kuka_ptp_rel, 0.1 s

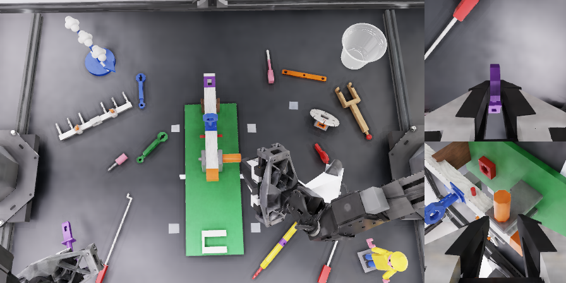R joints 22 12 36 108 -53 62, 2 -64 87, 62 48 -62, -70 -1 -71, 24. L joints -47 1 35 10 67 17, -162 264 84, 28 5 -96, -37 93 -5, 8. Camera -156 -7 800, 29 1 -96, -1 -100 -1

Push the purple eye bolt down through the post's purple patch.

R: GRIP(24.8)
L: PTP_REL {A1 1.94, A2 -1.41, A3 0.91, A4 0.32, A5 -1.22, A6 0.24}
L: GRIP(0.0)
